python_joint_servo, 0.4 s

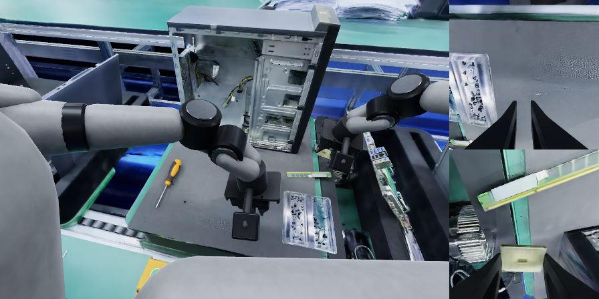R joints -67 55 -75 -87 -47 -34 -37, 517 -227 56, 26 10 -96, 27 95 18, 39. L joints -60 48 -76 -126 -38 -30 -64, 312 -13 77, -5 -21 -98, 19 96 -22, 13. Torso joints 659. Base. Camera 61 55 507, 71 1 -70, 2 -100 0
right.servo_j([-1.167, 0.963, -1.310, -1.526, -0.816, -0.598, -0.647])
right.gripper.move(0.039)
left.servo_j([-1.044, 0.841, -1.325, -2.205, -0.666, -0.518, -1.115])
left.gripper.move(0.013)
torso.move(0.659)
base.move(0.000, 0.000, 0.000)

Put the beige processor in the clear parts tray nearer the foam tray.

right.servo_j([-1.188, 1.027, -1.361, -1.632, -0.804, -0.543, -0.653])
right.gripper.move(0.029)
left.servo_j([-1.061, 0.898, -1.318, -2.208, -0.666, -0.568, -1.103])
left.gripper.move(0.016)
